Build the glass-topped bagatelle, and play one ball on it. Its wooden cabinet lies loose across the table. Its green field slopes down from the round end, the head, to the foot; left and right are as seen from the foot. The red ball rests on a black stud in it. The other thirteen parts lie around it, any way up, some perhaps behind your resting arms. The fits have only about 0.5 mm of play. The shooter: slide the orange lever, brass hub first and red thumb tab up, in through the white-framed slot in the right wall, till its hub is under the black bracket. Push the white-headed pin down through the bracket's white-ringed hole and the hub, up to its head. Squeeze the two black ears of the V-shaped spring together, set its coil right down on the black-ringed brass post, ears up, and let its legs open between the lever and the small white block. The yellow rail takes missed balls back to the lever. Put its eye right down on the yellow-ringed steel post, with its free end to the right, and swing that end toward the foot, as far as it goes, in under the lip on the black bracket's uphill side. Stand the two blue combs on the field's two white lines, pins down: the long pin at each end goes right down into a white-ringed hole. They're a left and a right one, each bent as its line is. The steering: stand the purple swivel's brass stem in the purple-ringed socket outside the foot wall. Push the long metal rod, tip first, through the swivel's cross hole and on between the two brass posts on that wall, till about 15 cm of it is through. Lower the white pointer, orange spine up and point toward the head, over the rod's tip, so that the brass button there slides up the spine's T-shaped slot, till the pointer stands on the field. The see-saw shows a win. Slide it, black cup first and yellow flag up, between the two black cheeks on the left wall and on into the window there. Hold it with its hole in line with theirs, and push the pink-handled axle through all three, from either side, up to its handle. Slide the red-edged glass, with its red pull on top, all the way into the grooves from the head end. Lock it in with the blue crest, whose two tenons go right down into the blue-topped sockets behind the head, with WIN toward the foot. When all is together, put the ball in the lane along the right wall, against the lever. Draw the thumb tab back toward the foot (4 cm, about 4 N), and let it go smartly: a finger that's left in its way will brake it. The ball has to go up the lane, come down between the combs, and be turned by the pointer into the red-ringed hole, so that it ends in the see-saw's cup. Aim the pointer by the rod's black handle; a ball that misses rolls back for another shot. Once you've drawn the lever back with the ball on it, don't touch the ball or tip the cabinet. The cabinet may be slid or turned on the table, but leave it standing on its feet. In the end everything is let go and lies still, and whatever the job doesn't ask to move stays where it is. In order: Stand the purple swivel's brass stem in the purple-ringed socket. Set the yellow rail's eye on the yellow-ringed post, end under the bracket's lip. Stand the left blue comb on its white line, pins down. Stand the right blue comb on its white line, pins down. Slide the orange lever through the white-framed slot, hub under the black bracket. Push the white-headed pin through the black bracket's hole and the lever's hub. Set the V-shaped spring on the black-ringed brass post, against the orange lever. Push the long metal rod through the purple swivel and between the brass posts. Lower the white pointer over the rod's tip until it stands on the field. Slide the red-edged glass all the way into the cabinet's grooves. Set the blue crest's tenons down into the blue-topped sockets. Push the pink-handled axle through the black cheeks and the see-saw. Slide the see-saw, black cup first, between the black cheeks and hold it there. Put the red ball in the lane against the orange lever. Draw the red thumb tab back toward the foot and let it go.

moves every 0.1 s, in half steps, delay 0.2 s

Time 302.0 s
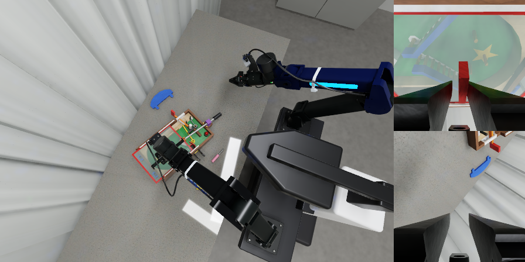C574 R538690363429564530430437466028 L462718290458586529429488431018

L514496514
L514498514
L514496514
L515496516
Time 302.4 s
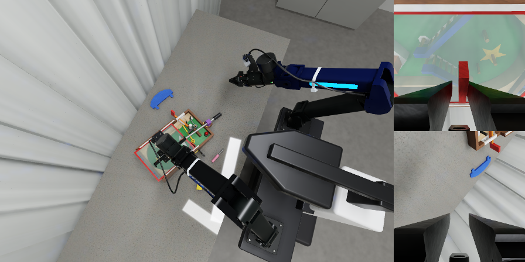C574 R538690363429564530430437466028 L465718292458586529429488431018

L517496515
L517498515
L514498514
L514498514
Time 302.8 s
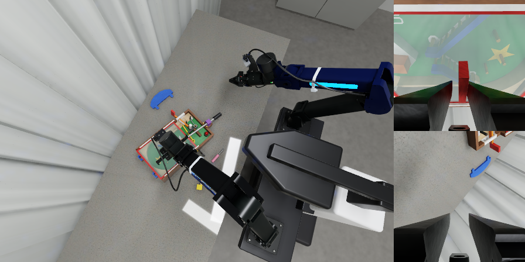C574 R538690363429564530430437466028 L467718294457586529429488431018

L513496512
L511496513506504498500
L511496513505504496500
L511496513505504496500
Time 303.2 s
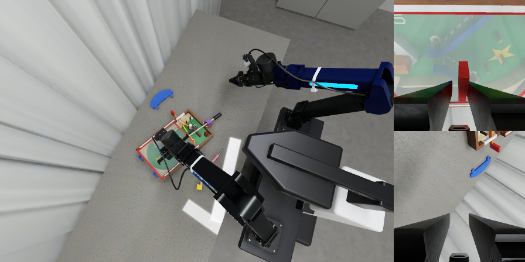C574 R538690363429564530430437466028 L467718294456586527430486430018

L513496512505504496500
L512496515505504496500
L511496513505504496500
L511496513505504496500
L511496513506504498500
L511496513506504498500
L511498513505504496500
L511496513505504496500
L513498512505504496500
L513498512505504496500
L511496513505504496500
L511496513505504496500
L512496515505504496500
L511498513505504496500
L511498513505504496500
L512496515505504496500
L512496515505504496500
L511498513506504498500
L511498513506504498500
L512498515506506498500
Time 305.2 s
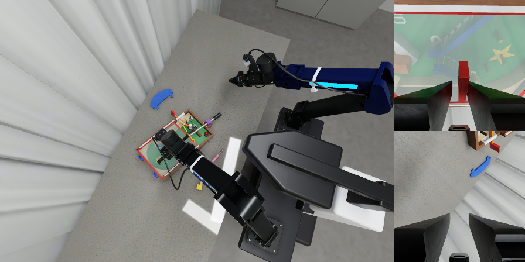C574 R538690363429564530430437466028 L467718294456586527430486430018

L511496513505506496500
L512496515505504496500
L513496512505504496506
L513496512505504496506
L511496511503504497500
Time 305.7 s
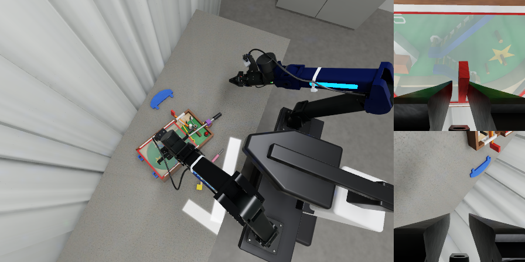C574 R538690363429564530430437466028 L467718294456585528430487430020

L508496510
L508496510
L508498510
L508498510
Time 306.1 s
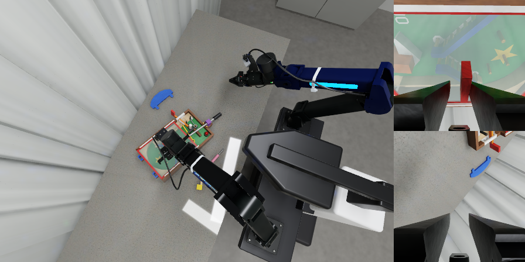C574 R538690363429564530430437466028 L468718294457586528430487430024

L508496510
L508496510
L508496510
L508498510
L508496510
L508498510
L508498510
L508498510
L508498510
L508498510
L507498508
L507498508
L507498508
L507498508
L507498508
L507498508
L507498508
L505498507
L505498507
L507498508
L507498508
L505498507
L505498507
L507498506
R473498502501498493500 L512486504
R445494503504496488500 L519474499
R409500504509492479500 L524460484
R388512506512490471500 L528452472504502499500
R380530507515486466500 L516454431506500498500
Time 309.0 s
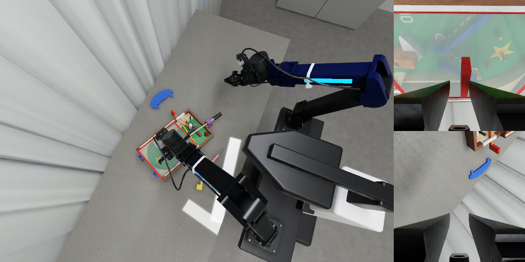C574 R530689363432567529428442463028 L469714294457585529429488430025

R383542508516486465500 L485460381501492504500
R388560506518484465500 L470464348503482507500
R390572505519484467500 L475460344509480512500
R396584505517484467500 L486458346512476515500
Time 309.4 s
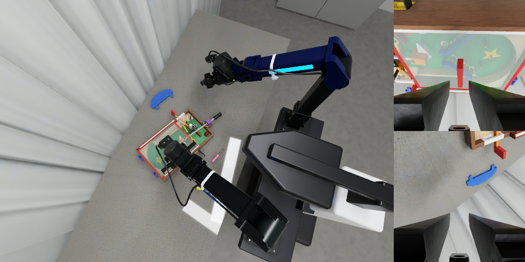C574 R506696364443577529422461451028 L475705282461585536428496431025

R401590505517484467500 L492456346513470516500
R410594506518484469500 L502458348516462517506
R416598505517484472500 L510458347518458519506
R433596505514486475500 L516462356518454519500
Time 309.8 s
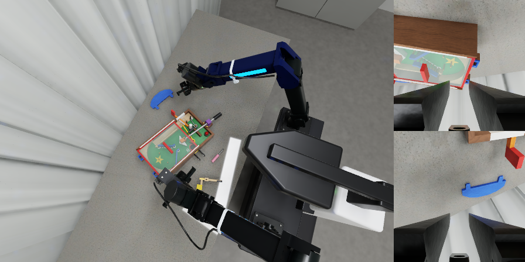C574 R483711365455584532422482440028 L476697254450578539439501420026

R446592504513488478500 L520466367516450519500
R468574506509492486500 L514478404510462515500
R484562509504496490500 L503488436504474511500
R493538509 L496494463500484506500
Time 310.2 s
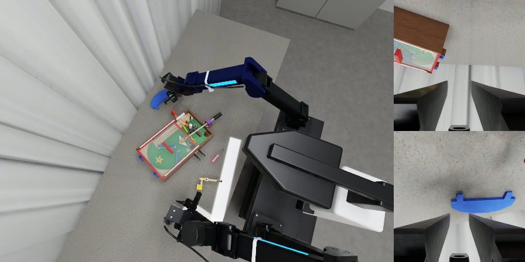C574 R470729366463586535427496432028 L482691231434566535461508409030

R501524508 L493498473497488503500
R505514507 L490498476494490502500
R504510505 L490500476494490502500
R504510505 L492500475494490502500
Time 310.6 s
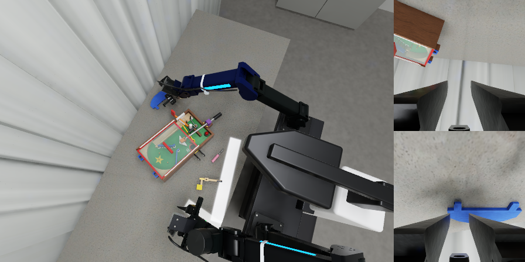C574 R467734367465587535428499431028 L483689228430563534465511407030

R503510503 L490500476493490503500
R506512504 L490500476493490503500
R508512503 L491500473493490503500
R508512503 L491500473493490503500
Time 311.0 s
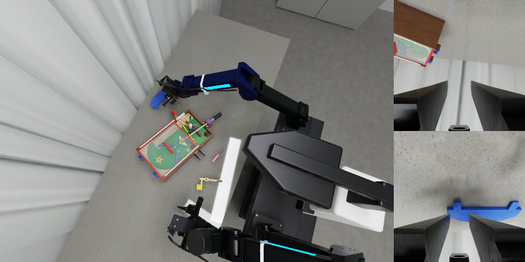C574 R467734367464586536428499431028 L483689228431563534464511407030

R506512504 L492500475493490503500
R507512501 L490500476493490503500
R508512503 L490500474493490503500
R508512503 L491500473493490503500
R507512501 L491500473493490503500
R506512504 L490500476493490503500
R506510504 L490500476493490503500
R505510502 L491500473493490503500
R506510504 L491500473493490503500
R508512503 L490500474493490503500
R507512501 L490500476493490503500
R505512502 L492500475493490503500
R505510502 L491500473493490503500
R506510504 L491500473493490503500
R506510504 L492500475492490501500
R505510502 L490500476493490503500
R505510502 L491500473493490503500
R506510504 L490500474493490503500
R506512504 L490500474493490503500
R508512503 L490500476493490503500
R505510502 L490500476493490503500
R505512502 L490500474493490503500
R506512504 L490500474493490503500
R508512503 L490498474493490503500
R506510504 L490498474493490503500
R508512503 L490500474493490503500
R508514503 L490500474493490503500
R508514503 L490498476493490503500
R506512504 L490498476493490503500
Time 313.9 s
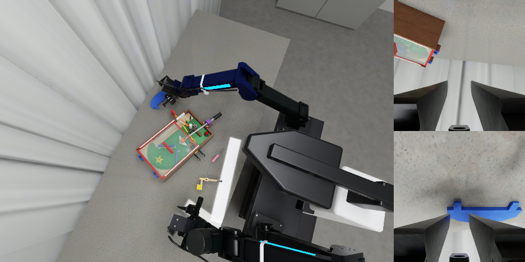C574 R467734367465586535428499431028 L483690228431564534465511407030

R506512504 L490498474493490503500
R506510504 L490498474493490503500
R506510504 L490498474493490503500
R506510504 L490498474493490503500
R506512504 L490498476493490503500
R506512504 L493498481494492502500
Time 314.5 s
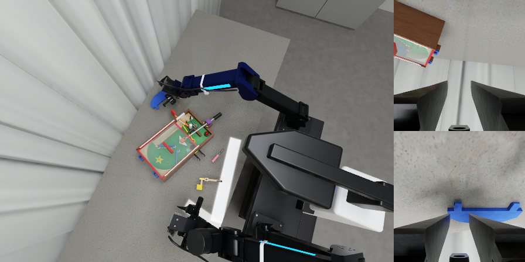C574 R467735367465586536428499431028 L483690228431564534465511407030

R505510502 L496498489496494501500
R505508502 L496498491
R505508502 L496498491
R504508500 L496498491
